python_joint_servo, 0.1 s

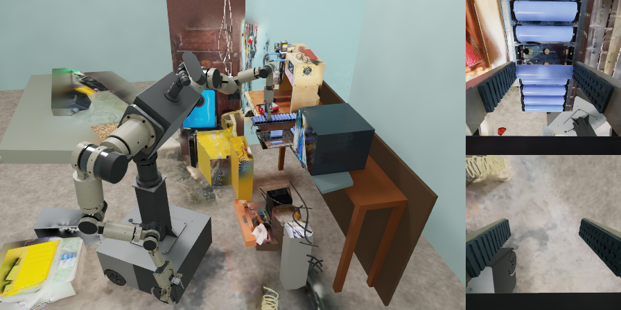R joints 117 -87 68 82 -9 -59 -153, 403 -440 -237, 30 -2 -95, -2 -100 2, 76. L joints -129 -33 75 -104 -60 114 -36, 452 726 88, 1 0 -100, 52 -86 1, 65. Base. Head 52 58. Camera 945 -1168 1127, -30 77 -57, 93 36 0
right.servo_j([2.050, -1.525, 1.191, 1.429, -0.160, -1.029, -2.675])
right.gripper.move(0.076)
left.servo_j([-2.254, -0.575, 1.312, -1.818, -1.050, 1.994, -0.622])
left.gripper.move(0.065)
base.move(0.000, 0.000, 0.000)
head.move(0.911, 1.013)

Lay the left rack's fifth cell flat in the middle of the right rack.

left.servo_j([-2.269, -0.568, 1.318, -1.819, -1.060, 2.004, -0.631])
left.gripper.move(0.056)
